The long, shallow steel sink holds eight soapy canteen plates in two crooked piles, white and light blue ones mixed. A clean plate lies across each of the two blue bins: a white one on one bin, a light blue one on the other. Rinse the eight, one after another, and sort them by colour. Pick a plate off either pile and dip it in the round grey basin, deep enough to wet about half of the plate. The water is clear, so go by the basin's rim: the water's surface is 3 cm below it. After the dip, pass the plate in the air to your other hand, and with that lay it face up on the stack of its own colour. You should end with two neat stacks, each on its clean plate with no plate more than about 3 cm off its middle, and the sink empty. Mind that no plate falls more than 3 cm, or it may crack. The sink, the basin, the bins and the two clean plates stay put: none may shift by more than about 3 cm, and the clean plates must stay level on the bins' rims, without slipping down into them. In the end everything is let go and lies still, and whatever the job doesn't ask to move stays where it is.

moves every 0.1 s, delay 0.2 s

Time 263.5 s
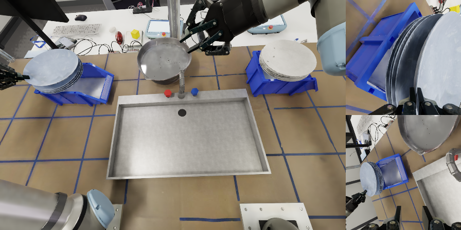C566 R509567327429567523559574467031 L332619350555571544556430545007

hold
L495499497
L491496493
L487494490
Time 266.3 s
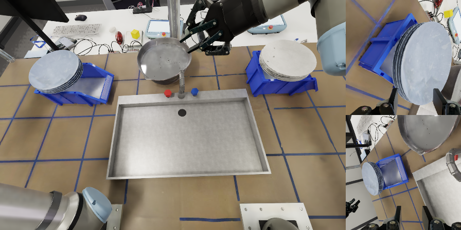C566 R509567327429567523559574467031 L319601340554571544556430545049

hold
hold
hold
hold
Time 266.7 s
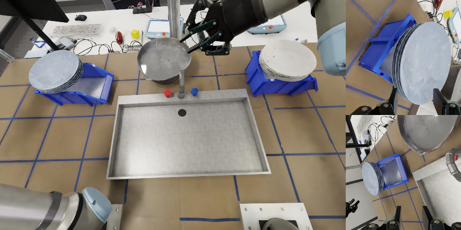C566 R509567327429567523559574467031 L319601340554571544556430545049

hold
hold
hold
hold
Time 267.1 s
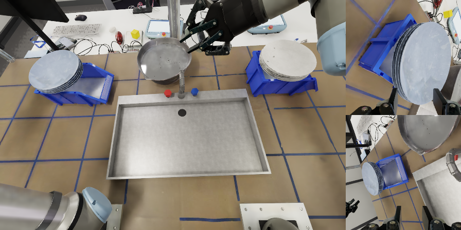C566 R509567327429567523559574467031 L319600340554571544556430545049

hold
hold
hold
hold
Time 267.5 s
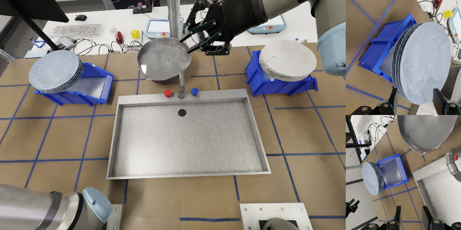C566 R509567327429567523559574467031 L319600340554571544556430545049

hold
hold
hold
hold
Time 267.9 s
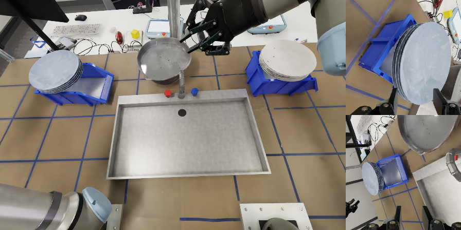C566 R509567327429567523559574467031 L319601340554571544556430544049

done
